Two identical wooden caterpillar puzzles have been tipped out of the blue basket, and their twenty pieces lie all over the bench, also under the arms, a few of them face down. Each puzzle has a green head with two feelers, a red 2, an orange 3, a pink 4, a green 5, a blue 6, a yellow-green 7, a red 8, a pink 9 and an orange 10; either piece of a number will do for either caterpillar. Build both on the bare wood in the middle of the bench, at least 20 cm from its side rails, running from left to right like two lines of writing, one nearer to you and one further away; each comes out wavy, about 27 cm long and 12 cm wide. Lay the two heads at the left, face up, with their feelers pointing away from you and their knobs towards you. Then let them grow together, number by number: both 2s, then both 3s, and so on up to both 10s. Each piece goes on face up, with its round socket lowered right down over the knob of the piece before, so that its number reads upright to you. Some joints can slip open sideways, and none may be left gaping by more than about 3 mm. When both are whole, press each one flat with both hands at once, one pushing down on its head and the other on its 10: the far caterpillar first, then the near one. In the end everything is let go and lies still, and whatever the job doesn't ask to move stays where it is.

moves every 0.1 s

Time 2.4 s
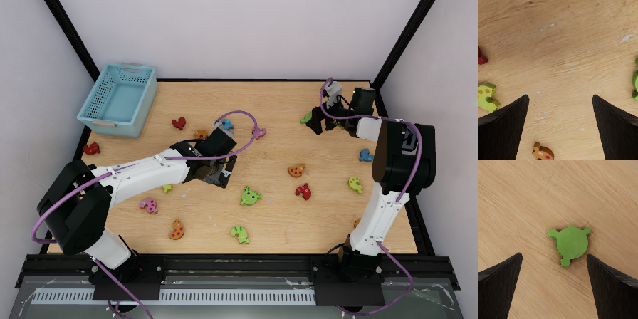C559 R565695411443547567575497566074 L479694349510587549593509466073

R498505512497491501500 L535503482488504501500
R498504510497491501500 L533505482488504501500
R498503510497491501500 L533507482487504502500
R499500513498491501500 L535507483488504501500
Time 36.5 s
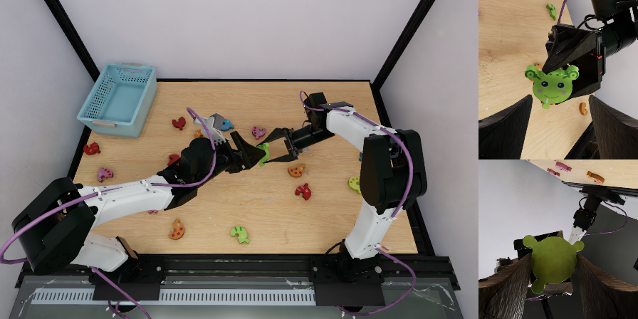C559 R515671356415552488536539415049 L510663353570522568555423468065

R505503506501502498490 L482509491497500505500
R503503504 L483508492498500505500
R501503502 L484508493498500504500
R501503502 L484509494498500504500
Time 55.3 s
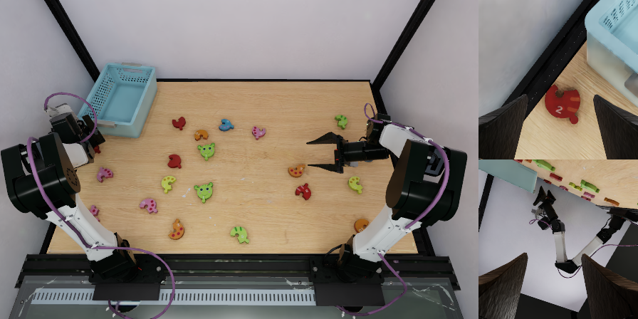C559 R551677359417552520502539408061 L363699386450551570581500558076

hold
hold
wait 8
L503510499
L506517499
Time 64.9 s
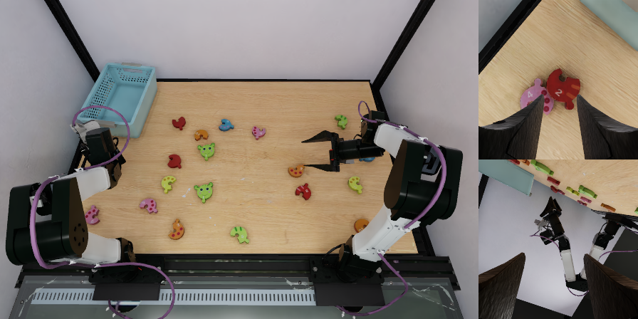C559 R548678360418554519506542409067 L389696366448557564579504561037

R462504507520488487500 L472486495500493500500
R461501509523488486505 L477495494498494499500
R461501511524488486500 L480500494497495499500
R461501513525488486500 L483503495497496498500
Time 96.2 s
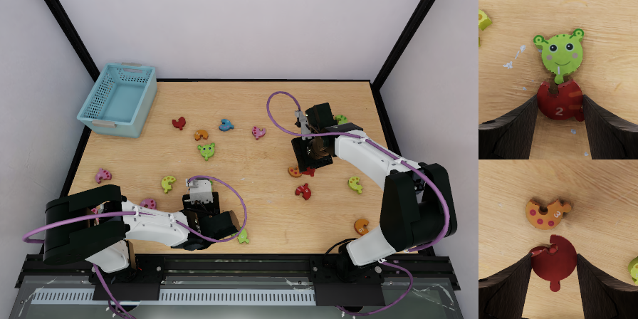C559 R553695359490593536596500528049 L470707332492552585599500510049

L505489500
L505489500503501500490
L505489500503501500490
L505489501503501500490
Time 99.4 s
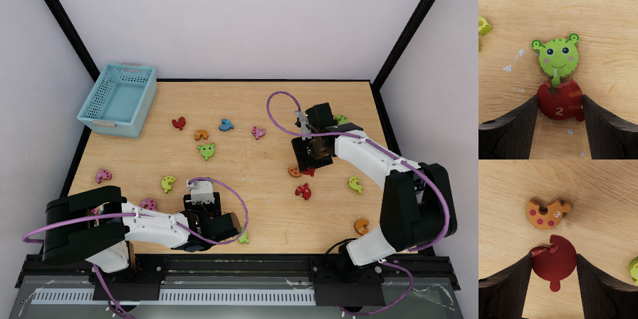C559 R553695359490593536596500528049 L471706332492549587600500509049

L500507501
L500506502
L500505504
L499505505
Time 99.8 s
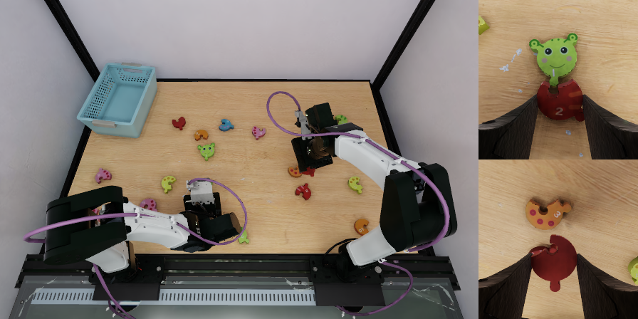C559 R553695359490593536596500528049 L472706332493548587600498509049

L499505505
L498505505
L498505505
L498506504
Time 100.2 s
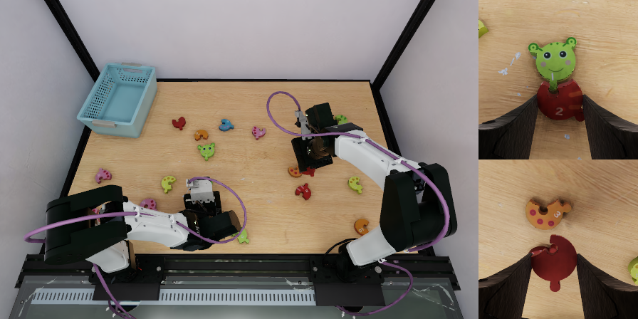C559 R553695359490593536596500528049 L472706334493548588600497509049

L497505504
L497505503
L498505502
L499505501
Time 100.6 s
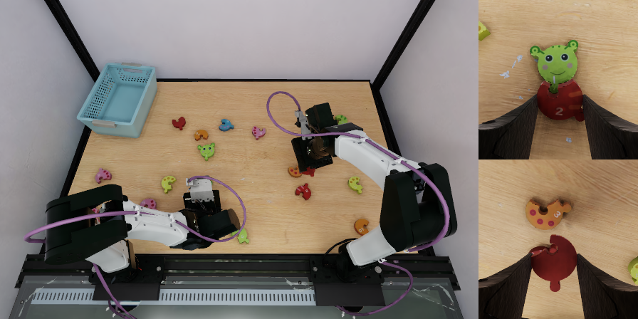C559 R553695359490593536596500528049 L472706334493547588600498509049

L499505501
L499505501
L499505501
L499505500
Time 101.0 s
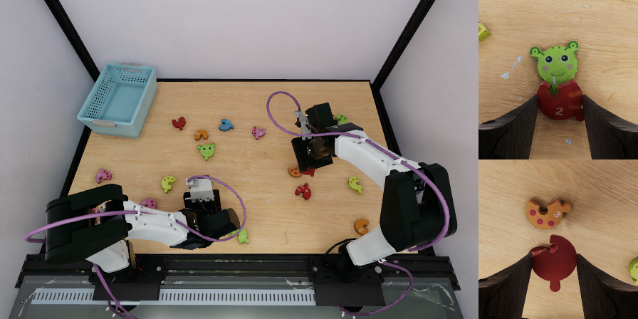C559 R553695359490593536596500528049 L471706335493547588600498510049

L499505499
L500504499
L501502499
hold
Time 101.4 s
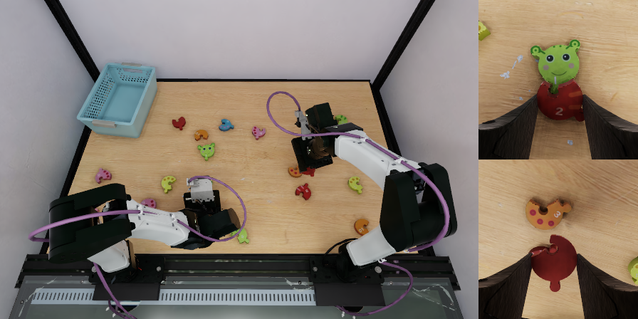C559 R553695359490593536596500528049 L471707335492547588600499510049

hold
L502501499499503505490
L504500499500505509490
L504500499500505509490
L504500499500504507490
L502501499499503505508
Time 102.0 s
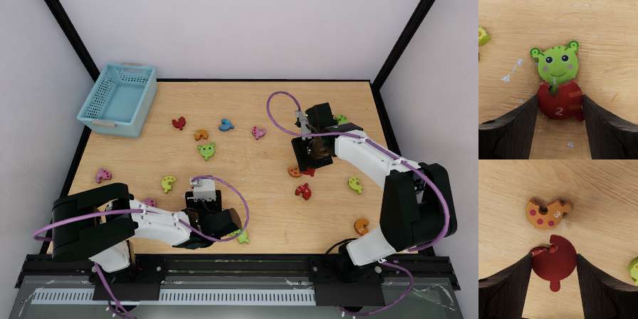C559 R553695359490593536596500528049 L471707335492546588600503508049

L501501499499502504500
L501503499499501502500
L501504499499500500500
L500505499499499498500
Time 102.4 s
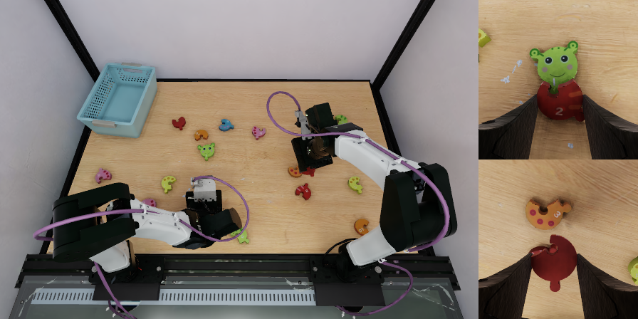C559 R553695359490593536596500528049 L472706336492546589600504507050

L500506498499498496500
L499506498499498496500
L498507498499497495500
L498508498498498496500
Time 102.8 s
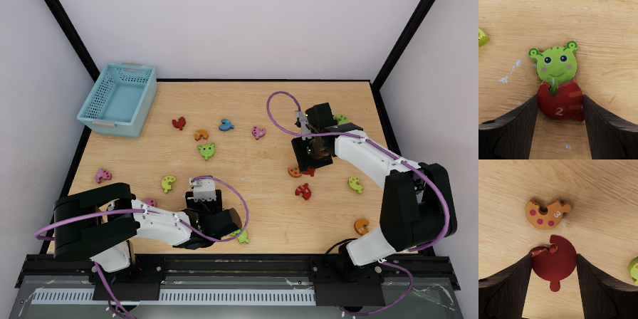C559 R553695359490593536596500528049 L472707336492545589600501509050

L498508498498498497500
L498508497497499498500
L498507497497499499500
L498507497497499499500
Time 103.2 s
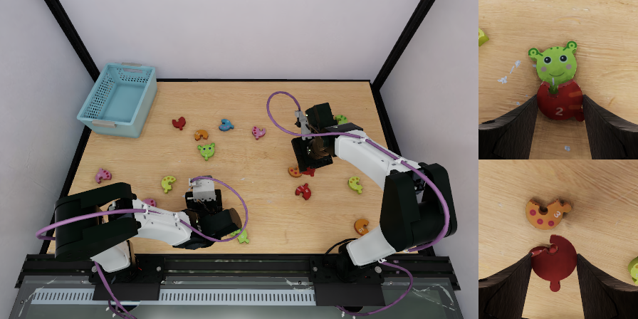C559 R553695359490593536596500528049 L472707336492544589600500509050

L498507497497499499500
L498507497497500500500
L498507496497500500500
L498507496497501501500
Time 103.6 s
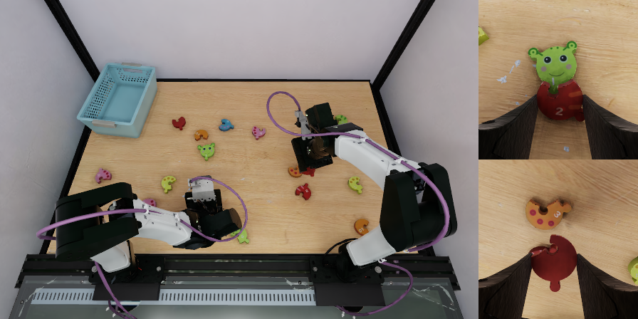C559 R553695359490593536596500528049 L472707336491544589599498511050

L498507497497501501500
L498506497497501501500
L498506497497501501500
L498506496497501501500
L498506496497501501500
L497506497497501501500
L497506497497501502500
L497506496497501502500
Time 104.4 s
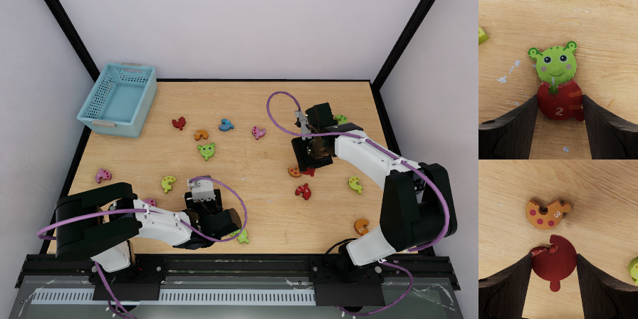C559 R553695359490593536596500528049 L472707336491544589599498511050

L497506495497501502500
L498506494497501502500
L498506494497501502500
L498506493496501502500
L498506492496501503500
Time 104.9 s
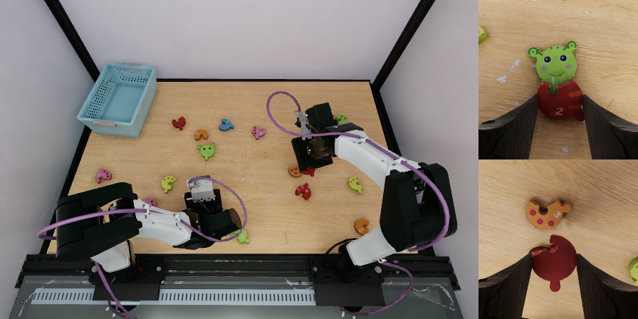C559 R553695359490593536596500528049 L472707336491544589599496512050

L498506492496502503500
L498506494497502503500
L498506495496502503500
L498506495496502503500
L498506494496502504500
L498506494496503504500
L498506494496503504500
L498506495496502503500
L498506495497502503500
L498506495497502503500
L498506495497502503500
L498506495497502503500
L498506495497502503500
L498506495497502503500
L498506495497502503500
L498506495497502503500
L498506495497502503500
L497507494496502504500
L497509493495503504500
L496510493494503504500
L496511492494503505500
L495513491493503505500
L495514490492503505500
L495514490492503505500
L494514490492503506500
L495512491493503505500
L496511492494503505500
L497509493495503504500
L497507494496502504500
L497507494496502504500
L497507494496502504500
L497507494496502504500
L497507494496502504500
L497507494496502504500
L497507494496502504500
L497507494496502504500
L497507494496502504500
L497507494496502504500
L497507494496502504500
L497507494496502504500
L497507494496502504500
L497507494496502504500
L498503497498501502490
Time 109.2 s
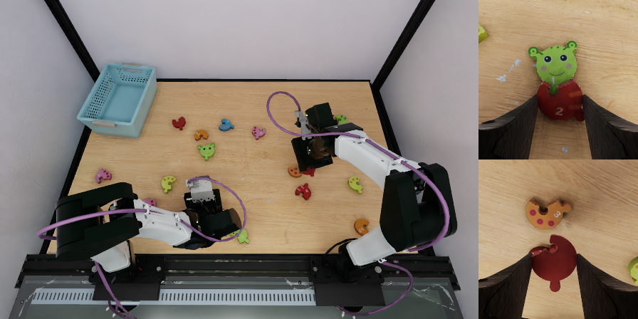C559 R553695359490593536596500528049 L472707336491544589599496512050

L499499500500500500490
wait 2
L499498499
L499496499
L500494498
L500492497
L500491494
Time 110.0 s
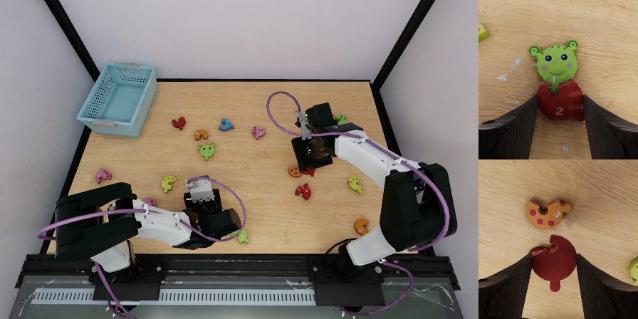C559 R553695359490593536596500528049 L472707336491544589599495513049

L501490493
L502490492
L503491491
L504491494
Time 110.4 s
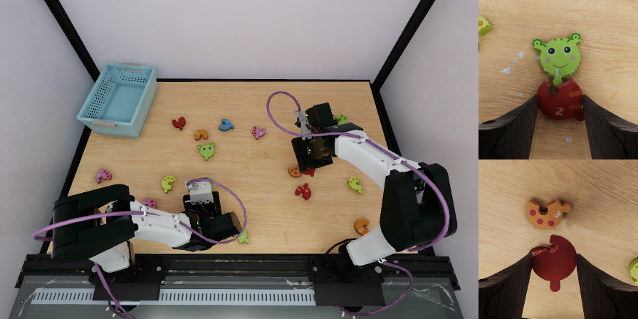C559 R553695359490593536596500528049 L471707334490546588599497513049

L504490497
L504490499
L505490500503501499490
L505490500503501499490
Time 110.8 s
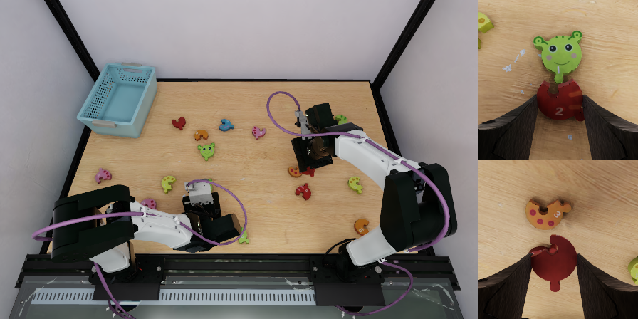C559 R553695359490593536596500528049 L471707333490546588599497513049

L505490500503501499490
L505491501503501499490
L505491503503500498490
L505491504504499498490
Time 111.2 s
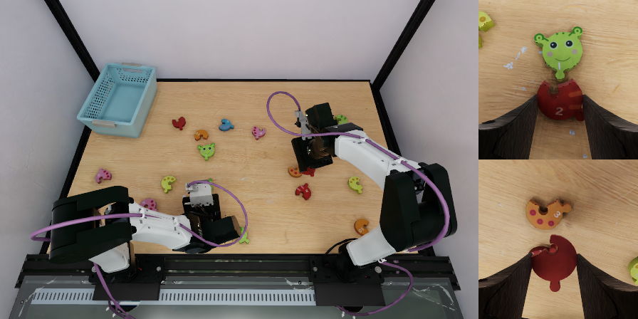C559 R553695359490593536596500528049 L471707332490547588599499511049

L505491505504499497490
L505491505504499497490
L505492505504499497490
L505492505504499497490
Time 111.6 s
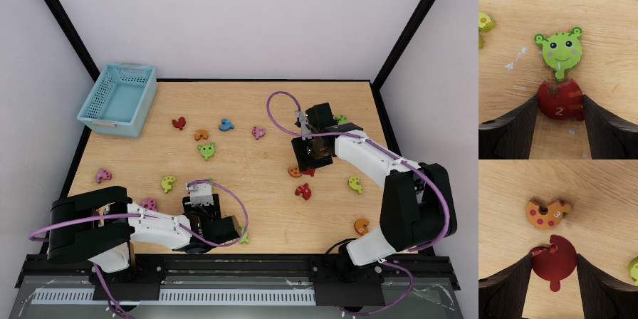C559 R553695359490593536596500528049 L471706332491547588599499511049

L504494504503499498490
L503495504503499498490
L502496503
L501498502
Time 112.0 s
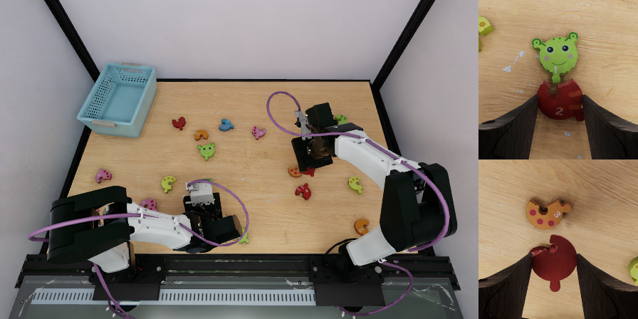C559 R553695359490593536596500528049 L472705333491545589599497512049

hold
hold
hold
hold
L499503500493498502490
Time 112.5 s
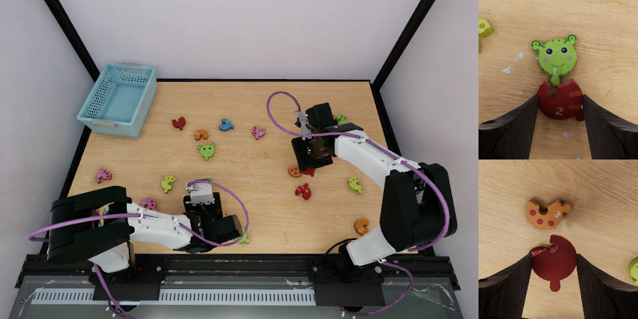C559 R553695359490593536596500528049 L472705333491544589599497512049

L499506500486497504490
L500507501488497503490
L497511500490498503490
L492517496492500504490
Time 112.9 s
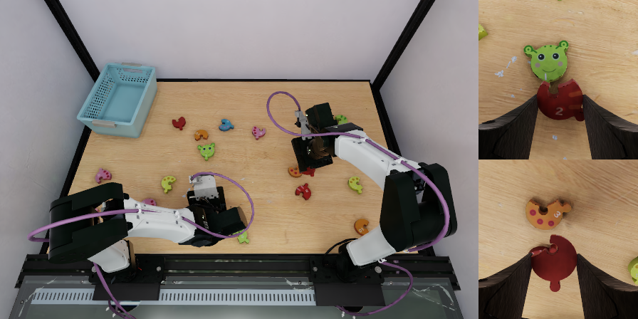C559 R553695359490593536596500528049 L475702335490548587599495514049

L492519496493500504490
L491519496493500504490
L490519496494500504490
L491518497494500504490
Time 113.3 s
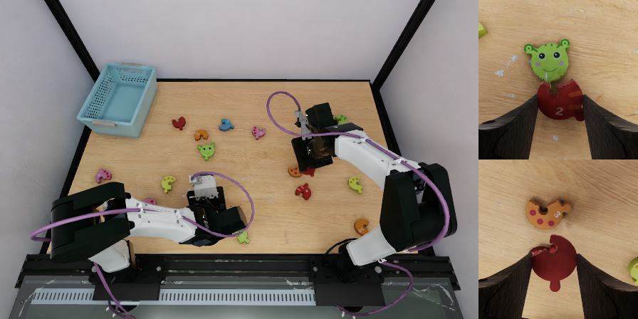C559 R553695359490593536596500528049 L475703335489549587599495515049

L491517498494501504490
L490518499494501505490
L490517499494501505490
L490518499494501505490
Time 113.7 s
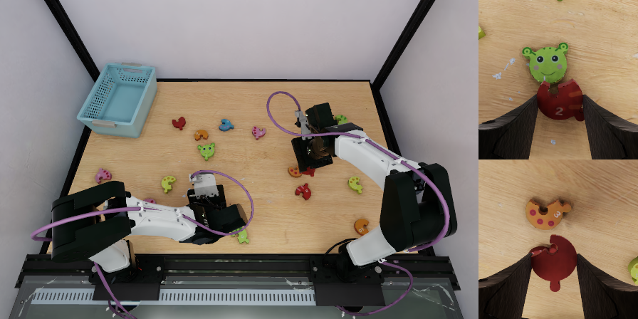C559 R553695359490593536596500528049 L475703336489548587599494515049

L489518498494501505490
L489518498494501505490
L489518497493501506490
L489517497493501506490
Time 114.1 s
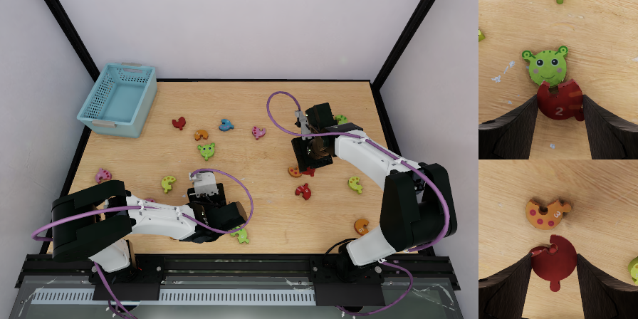C559 R553695359490593536596500528049 L475703337489548587599494516049

L489517496493501506490
L490517496494502505490
L491516495494502505490
L490516495494502505490
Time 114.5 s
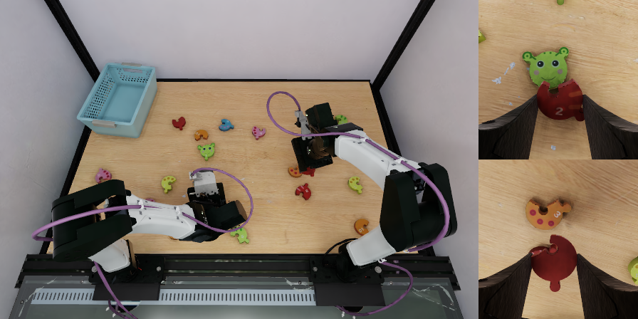C559 R553695359490593536596500528049 L475703338489548587599495516049

L490517495494501505490
L490517495494501505490
L491515495494501504490
L494511496496501503490
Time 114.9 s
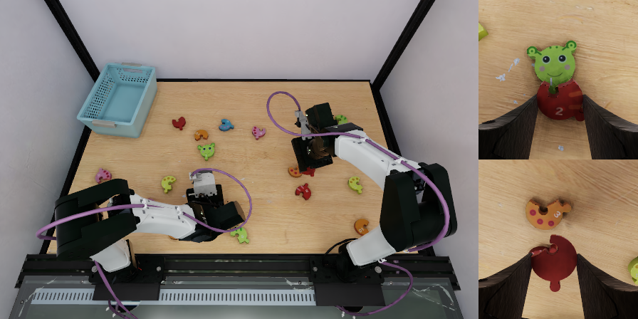C559 R553695359490593536596500528049 L472706337487551585599499515049

L498505497
L499502498
L499502498
L499502499
L499502499
L499502499
L499502499
L499502499
L499502499
L499502499
L499502499
L499502498
L499502497
L499502497498500500490
L498502496497500500490
L498502497496500500490
L498503497495500500490
L498502497494500500490
L498503498493500500490
L499503498494500500490
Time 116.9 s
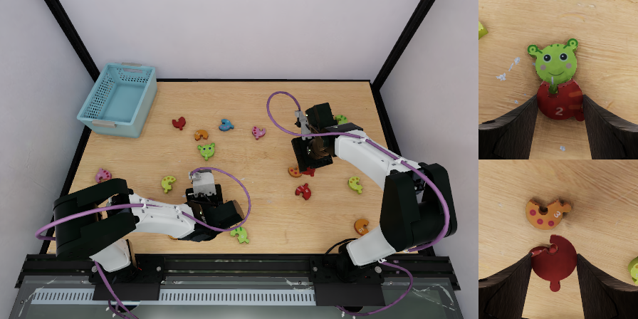C559 R553695359490593536596500528049 L472707337488553584599498516049

L500502497494500500490
L500502497495501500490
L500502497495501500490
L500502497495501501490
